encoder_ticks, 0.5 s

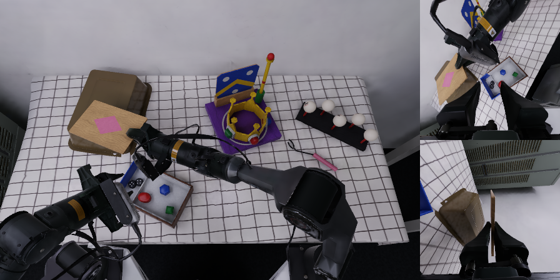R joints 54 114 -71 -21 -30 -72, 306 192 209, 44 88 -19, 12 15 98, 5. L joints -34 35 -42 -1 58 32, 157 188 253, 55 -36 -76, -81 -47 -36, 38. Camera 0 3 850, 41 -2 -91, -1 -100 1
2668,3348,1240,1811,1702,1229,5,1657,2452,1572,2040,2710,2410,38

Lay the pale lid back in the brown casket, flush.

2724,3247,1416,1953,1668,1117,0,1657,2452,1572,2040,2710,2410,38
